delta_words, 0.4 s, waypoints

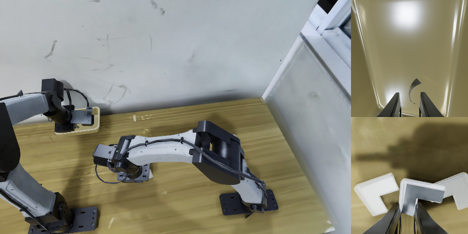R -101 716 191, 0 100 -1, 100 0 0, 16. L -381 700 399, -5 97 25, 16 25 -95, 20. Camera 729, 5 84 54, 100 -6 0

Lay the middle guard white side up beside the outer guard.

R up 7 away 1 tipright 1 close 3 L up 12 away 1 tipaway 0 open 1
